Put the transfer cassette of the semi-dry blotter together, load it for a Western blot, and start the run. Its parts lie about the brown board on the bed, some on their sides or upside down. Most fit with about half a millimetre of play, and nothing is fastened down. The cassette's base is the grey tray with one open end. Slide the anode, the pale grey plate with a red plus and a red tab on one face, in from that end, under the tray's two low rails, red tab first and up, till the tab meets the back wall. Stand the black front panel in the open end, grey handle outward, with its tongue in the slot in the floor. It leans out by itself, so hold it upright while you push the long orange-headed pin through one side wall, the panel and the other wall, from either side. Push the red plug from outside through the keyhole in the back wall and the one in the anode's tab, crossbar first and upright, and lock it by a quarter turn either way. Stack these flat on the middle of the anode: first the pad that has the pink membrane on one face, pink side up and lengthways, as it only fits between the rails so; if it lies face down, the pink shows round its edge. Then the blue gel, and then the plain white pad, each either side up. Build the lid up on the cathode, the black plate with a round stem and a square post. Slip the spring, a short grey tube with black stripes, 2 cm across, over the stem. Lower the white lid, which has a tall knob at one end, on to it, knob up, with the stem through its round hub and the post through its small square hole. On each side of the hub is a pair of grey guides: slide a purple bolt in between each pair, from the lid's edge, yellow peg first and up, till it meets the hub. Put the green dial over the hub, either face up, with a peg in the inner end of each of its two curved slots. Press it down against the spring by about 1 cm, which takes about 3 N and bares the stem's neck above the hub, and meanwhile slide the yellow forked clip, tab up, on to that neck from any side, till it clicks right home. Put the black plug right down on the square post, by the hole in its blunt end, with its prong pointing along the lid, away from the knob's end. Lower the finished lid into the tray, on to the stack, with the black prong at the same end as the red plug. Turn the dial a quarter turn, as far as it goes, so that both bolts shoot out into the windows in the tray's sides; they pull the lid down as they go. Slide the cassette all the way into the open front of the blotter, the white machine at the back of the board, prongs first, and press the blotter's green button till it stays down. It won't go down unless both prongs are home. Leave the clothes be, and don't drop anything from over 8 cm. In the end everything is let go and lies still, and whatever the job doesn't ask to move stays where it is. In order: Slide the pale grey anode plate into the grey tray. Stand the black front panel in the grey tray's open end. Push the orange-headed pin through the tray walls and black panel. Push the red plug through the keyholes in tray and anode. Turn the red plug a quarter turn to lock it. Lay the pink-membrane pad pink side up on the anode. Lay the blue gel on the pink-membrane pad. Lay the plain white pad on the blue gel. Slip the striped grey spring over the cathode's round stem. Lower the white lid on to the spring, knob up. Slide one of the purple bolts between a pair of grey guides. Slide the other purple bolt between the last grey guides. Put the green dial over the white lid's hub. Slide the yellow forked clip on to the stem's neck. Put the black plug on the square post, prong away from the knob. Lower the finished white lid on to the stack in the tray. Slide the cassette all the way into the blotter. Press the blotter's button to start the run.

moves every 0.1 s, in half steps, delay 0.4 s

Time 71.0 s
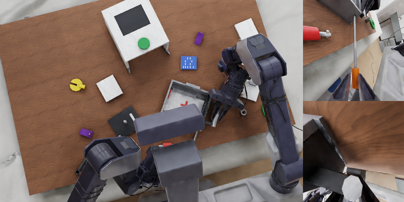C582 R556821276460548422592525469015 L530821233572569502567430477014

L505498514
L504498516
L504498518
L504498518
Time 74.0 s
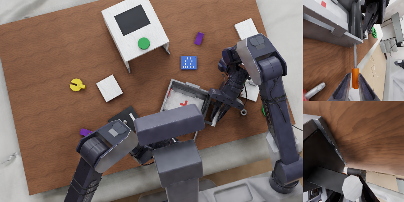C582 R556821276459548422591525468015 L538822255572569500567430476014

L507504514
L505504514
L506502516
L507502514
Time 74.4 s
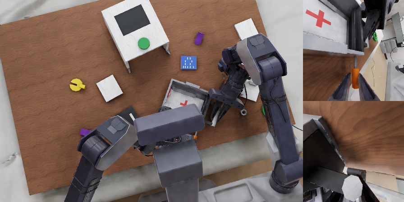C582 R556821276460548422591525468015 L540822261572569500567430476014

L506504510
L506504510
L505502512
L504502509
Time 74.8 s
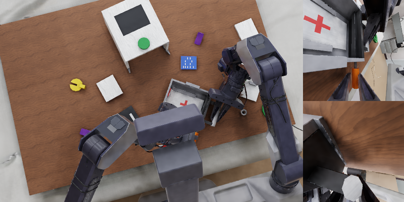C582 R556821276460548422591525468015 L540822263572569499567430476014

L503502505
hold
hold
hold
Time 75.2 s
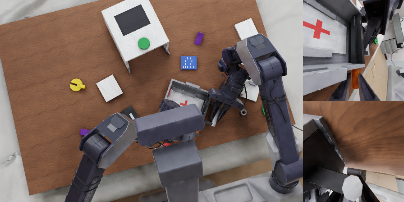C582 R556821276460548422591525468015 L541822266572569500567430476014

hold
hold
L501504498500502500518
L501504498500500500518
L499504498498500501514
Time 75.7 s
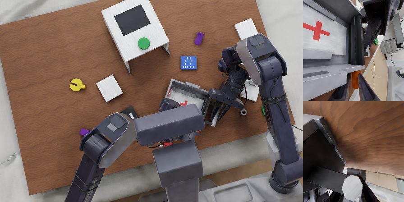C582 R556821276460548422591525468015 L542822266572569500567430476014

L499504496
L486486496
L474468497
L456448494505508503507
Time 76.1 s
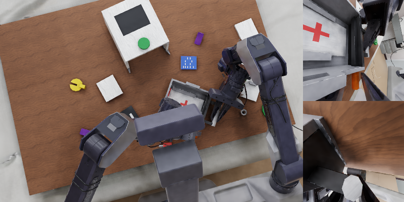C582 R556821276460548422591525468015 L542822267573569500567430476030

L444438491511516507507
L431430486515522512500
L424426484519526513500
L425430480519528513500
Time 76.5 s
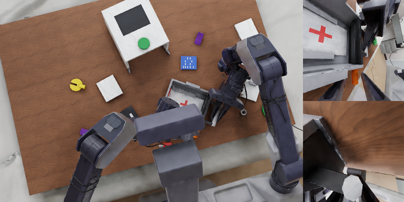C582 R556821276460548422591525468015 L539818266572569499567430475032

L427436480519528515500
L432448476519530515500
L439456473519530513500
L443470472517530515500
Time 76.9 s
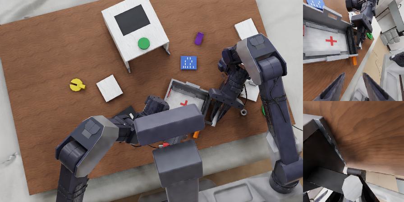C582 R556821276460548422591525468015 L526806264566575496566440455037

L449476474517530515500
L457488474519528515500
L464496474519528515500
L474508472517532515500
